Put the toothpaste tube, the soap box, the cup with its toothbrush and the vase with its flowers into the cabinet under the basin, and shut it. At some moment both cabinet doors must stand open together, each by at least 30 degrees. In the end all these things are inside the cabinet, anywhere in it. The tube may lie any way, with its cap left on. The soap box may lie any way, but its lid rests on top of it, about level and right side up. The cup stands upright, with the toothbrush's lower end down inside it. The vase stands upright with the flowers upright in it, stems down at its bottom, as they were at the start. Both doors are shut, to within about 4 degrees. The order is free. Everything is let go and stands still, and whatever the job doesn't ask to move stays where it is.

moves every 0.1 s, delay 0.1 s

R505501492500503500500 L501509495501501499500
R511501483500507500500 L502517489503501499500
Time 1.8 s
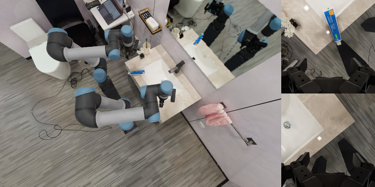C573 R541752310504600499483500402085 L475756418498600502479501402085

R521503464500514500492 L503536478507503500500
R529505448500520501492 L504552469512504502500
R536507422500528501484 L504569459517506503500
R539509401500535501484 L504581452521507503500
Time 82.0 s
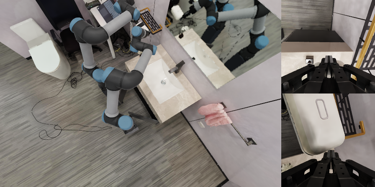C573 R517762475536576554583448518001 L492760506526596489581485556001

R441510432 L455519428498503499499
R442510432500501499499 L455519428498503499499
R442511432 L455519428498503498499
R442511432 L455520428498503498499
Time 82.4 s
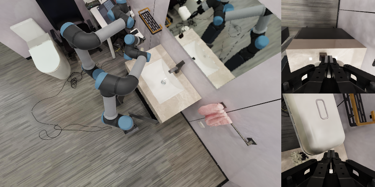C573 R504766458538576553583447517001 L479764490526596488582485555001

R444515432501501500499 L457524428498503498499
R446519433501501500499 L459528428498503498499
R454530436501502500499 L468540432498504498499
R462540440500502500499 L476550436497504498499
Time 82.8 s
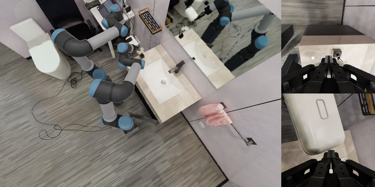C573 R492771441539576552583447516001 L468769474526596487583485553001

R475552448500503499499 L489562445497505498499
R485560456500503499499 L500571452497505498499
R495566464500503499499 L509578460496505498499
R501571469500503499499 L515581465496505498499
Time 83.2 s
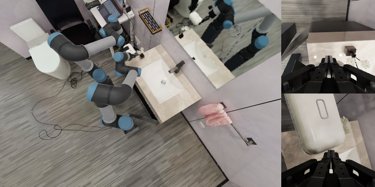C573 R486783428541577549583446514001 L463783461527595485585484551001

R505573473500503500499 L519583469496505499499
R508574475500503500499 L521583471496505499499
R509569479500503500499 L521576474497505499499
R509563483 L520569476497504499499
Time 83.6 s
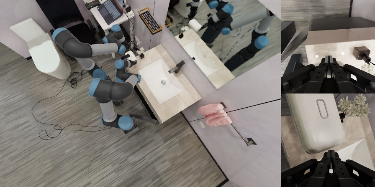C573 R488801420543577547583446512001 L467803455526595482586485548001

R509553488 L518558480497503499499
R508545492 L516549484498502499499
R506535496 L513539487
R504528499 L510532490
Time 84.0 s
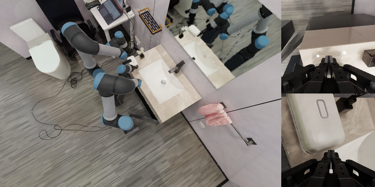C573 R490815416545577545583446511001 L470818451526595481587485546001

R502521501 L507524492
R500516503 L505519494
R498510503 L504513495
R497505504 L503508495
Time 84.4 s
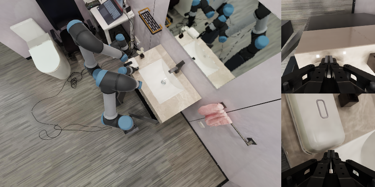C573 R492822415545577545583445511001 L472824450527595481588485546001

R497502504 L503505495
R500500500500500500499 L500500500500500500499
R500500500
R501500499 L499499501
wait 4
R503499497 L498500504
R504498493 L496500508
R505491492 L496492509
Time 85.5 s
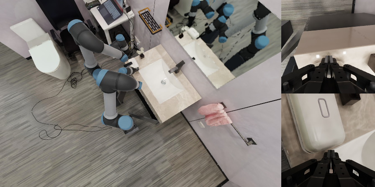C573 R492823414545577545583446511001 L472824450527595481588484546001

R505483492 L496484509
R504471493 L497473508
R503462494 L497463508
R503463495 L498464506
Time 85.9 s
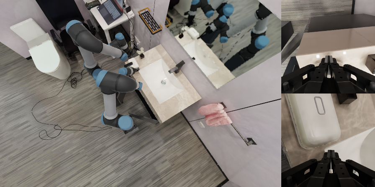C573 R493819412545577545583445511001 L471821452526595481588485546001

R502466496 L499467505
R502476497 L499476504
R501485498 L500484503
R501491499 L500491502
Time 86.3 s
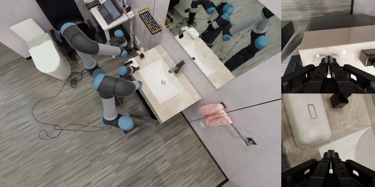C573 R493812411545577545583445511001 L470814453526595481588485546001

R500495500 L501495502
R500497500 L501497501
L501498501
hold
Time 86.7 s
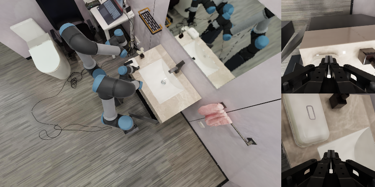C573 R494810411545577545583445511001 L470812453527595481588485546001

hold
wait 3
R510497502500502502499 L499495492504499503499
R519493504499504503499 L497489484508499506499
R540483505498508507499 L500484474512498510514
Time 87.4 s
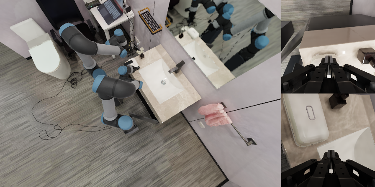C573 R494810411545577545583446510001 L470811453526595482587484546001

R557474505498511510499 L502482466515498512500
R582460498498517514499 L511483457519497515524
R601448491498521517499 L518485450523497518524
R622433469499528521499 L527490444527498520532
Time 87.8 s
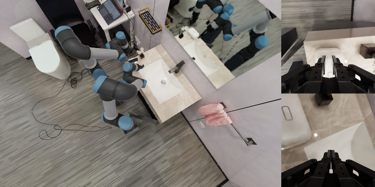C573 R507804412542581540588452504001 L471807446518598494588487546015

R637422450499534524499 L533493440529498522530
R642416419501541525499 L537498437533499524540
R642413394502547526499 L540502435536499526540
R631419365504553524499 L538508438538499526540
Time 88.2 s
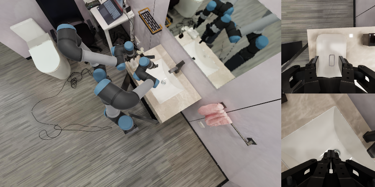C573 R538787401536589529593469480001 L478806432499599516589494546043

R620426345505557523499 L536513442539500525539
R600439325505562520499 L531526451540500524525
R584450312505566519499 L527537458540501524520
R562462300505570517499 L519547472535501520507
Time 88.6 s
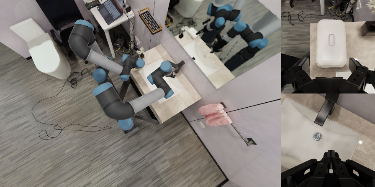C573 R568769366528594517578488438001 L486809418478586546589499546081

R544472293504573516499 L512553485529501517500
R521482289504576514514 L505548495520501511500
R502490286504579513500 L500540503512501507500
R479498288504581512514 L498527504507501504500
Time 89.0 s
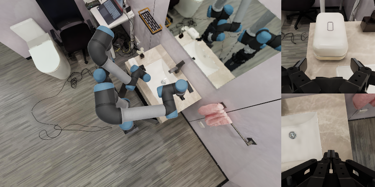C573 R581761316522597505530499405001 L490820413467568565589500545085

R461503289504582512514 L498517504503501502500
R440507294504583511516 L498510502
R424509299504584510511 L499505501
R405510308504584509522 L499503501
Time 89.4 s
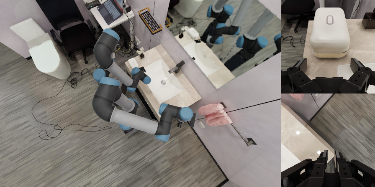C573 R574761265513599496463502407015 L490825413466565568589500545085

R390510315505584508522 L499502501
R373509329505582506525
R361508340505580504522
R353507361505574503525
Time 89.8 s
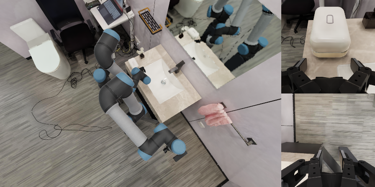C573 R550763219503600494412500453035 L490826414466565568589500545085

R349506378505569501523
R352505402504561501525
R357504421503555500522
R370503441503547499526
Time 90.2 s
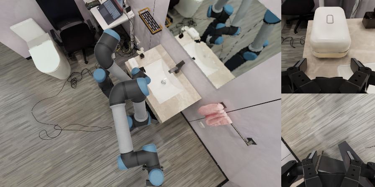C573 R514764188499600497401500510057 L489826414466564568589500545085

R381502455502541499523
R399502469502534499518
R413501478501528499515
R433501486501522499506
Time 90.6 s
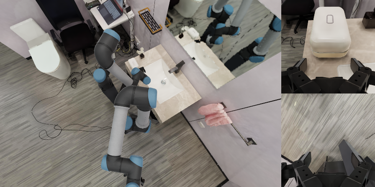C573 R485764176499600499410500544080 L489826414466564568590500545085

R449501491501516499500
R467501495501511500500
R480501497501506500500
R490501498500503500500
